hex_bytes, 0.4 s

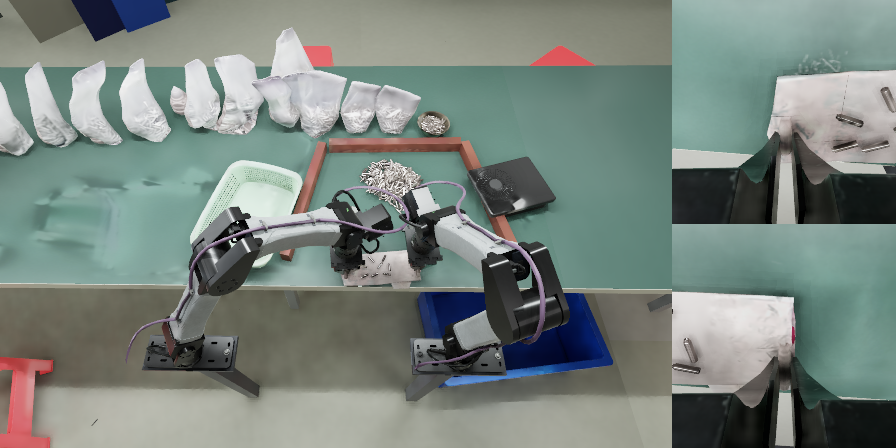R 192 923 406, -1 97 23, 100 -1 8, 8. L 9 920 396, -3 97 24, 100 1 8, 8. Camera 943, -1 87 50, 100 2 0

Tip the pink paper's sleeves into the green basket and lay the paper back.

8507B77098D981383CFFF83983E7247277F77C9FFF
